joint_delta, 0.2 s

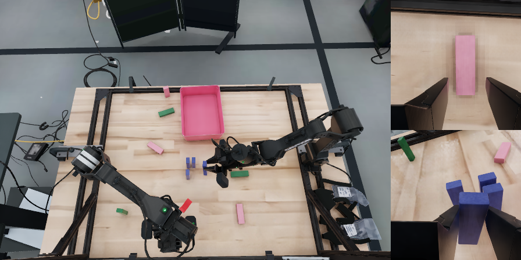R joints 8 95 40 24 8 20, -41 -23 102, 1 86 -51, 96 -14 -22, 23. L joints -34 122 96 -55 11 51, -278 113 61, -24 -1 -97, -6 100 0, 33. Camera -321 16 1036, 42 0 -91, -2 -100 -1

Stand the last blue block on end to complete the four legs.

R527581520610529373489 L497503495510498493499
